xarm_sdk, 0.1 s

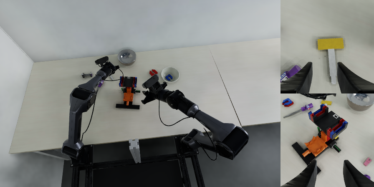R 268 -98 236, 60 45 -66, 60 -80 0, 35. L 527 153 81, 50 20 -84, 37 -93 0, 35. Camera -156 -33 998, 47 -3 -88, -9 -100 -1
right.set_servo_cartesian([267.7, -98.5, 236.1, -179.7, -48.4, 36.8])
right.set_gripper_position(301)
left.set_servo_cartesian([526.6, 153.0, 80.8, 180.0, -32.5, 22.0])
left.set_gripper_position(295)

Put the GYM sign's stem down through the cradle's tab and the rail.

right.set_servo_cartesian([265.8, -96.6, 236.7, -178.9, -49.3, 36.5])
right.set_gripper_position(300)
left.set_servo_cartesian([529.1, 143.8, 73.0, 180.1, -31.2, 24.5])
left.set_gripper_position(293)
